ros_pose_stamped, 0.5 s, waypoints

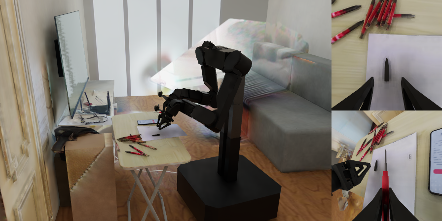R 346 -106 103, 71 49 -50, 9 -77 -64, 9. L 432 41 63, 62 -3 -78, -5 -100 1, 43. Camera 988 1685 803, -32 -88 -34, -94 34 0
right_pose: {position: {x: 0.3462, y: -0.1061, z: 0.1035}, orientation: {x: -0.860, y: 0.095, z: -0.379, w: 0.329}}
right_gripper: {position: 0.0094}
left_pose: {position: {x: 0.4317, y: 0.0409, z: 0.0627}, orientation: {x: 0.944, y: -0.021, z: 0.329, w: 0.011}}
left_gripper: {position: 0.0430}

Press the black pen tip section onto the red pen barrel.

right_pose: {position: {x: 0.3462, y: -0.1061, z: 0.1035}, orientation: {x: -0.860, y: 0.095, z: -0.378, w: 0.329}}
right_gripper: {position: 0.0000}
left_pose: {position: {x: 0.4463, y: 0.0434, z: 0.0246}, orientation: {x: 0.945, y: -0.016, z: 0.326, w: 0.010}}
left_gripper: {position: 0.0361}
